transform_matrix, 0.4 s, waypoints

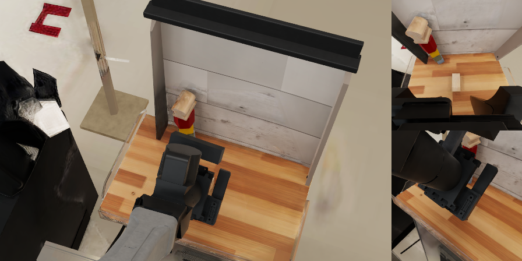R 241 1 71, 68 -4 -73, -5 -100 0, 74. Camera -167 -149 1018, 50 18 -85, 33 -95 0
matrix: 0.728 -0.051 0.684 0.241 -0.036 -0.999 -0.037 0.001 0.685 0.002 -0.729 0.071; gripper: 0.074

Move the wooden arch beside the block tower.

matrix: 0.721 -0.056 0.691 0.243 -0.042 -0.998 -0.037 0.002 0.692 -0.002 -0.722 0.075
